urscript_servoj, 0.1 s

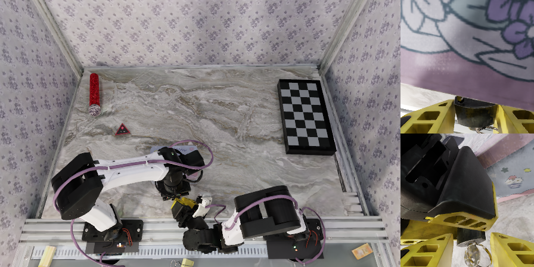R joints 99 115 33 52 63 73, 88 74 45, 81 54 -22, 24 -66 -71, 30. L joints -62 89 54 -57 3 -75, 110 94 42, -6 3 -100, 26 -96 -4, 31. Camera -175 0 952, 51 1 -86, 0 -100 -1
servoj([1.7322, 2.0008, 0.5823, 0.9097, 1.1003, 1.2817]) # right
rq_move(173) # right
servoj([-1.0850, 1.5569, 0.9348, -0.9993, 0.0470, -1.3121]) # left
rq_move(169) # left

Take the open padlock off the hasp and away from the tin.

servoj([1.8615, 1.8726, 0.5330, 0.6327, 1.1628, 1.4479]) # right
servoj([-1.0850, 1.5569, 0.9348, -0.9992, 0.0498, -1.3121]) # left
rq_move(255) # left
